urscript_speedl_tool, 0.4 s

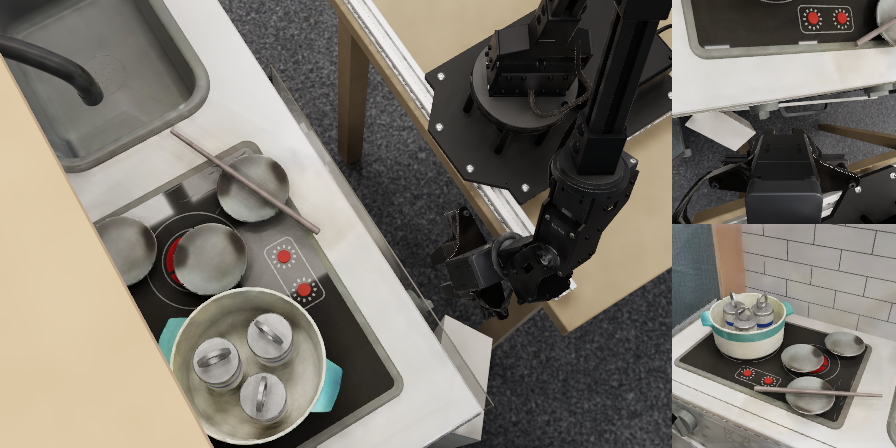R 106 694 181, -39 91 12, -36 -27 89, 19. Camera 704, 0 95 31, 100 0 0

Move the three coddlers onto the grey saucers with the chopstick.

speedl(in_tool([0.052, 0.068, -0.079, 0.06, -0.26, 0.60]), a=5)
rq_move(159)
